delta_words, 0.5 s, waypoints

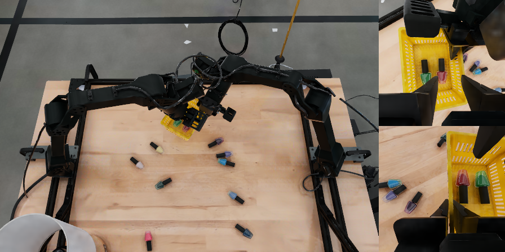R 31 923 446, -41 81 -41, -85 -17 51, 2. L -19 860 423, 32 93 18, 80 -16 -58, 32. Camera 1034, -1 91 41, 100 1 0

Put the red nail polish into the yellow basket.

R left 3 down 27 near 1 cw 1 close 2 L down 1 close 1
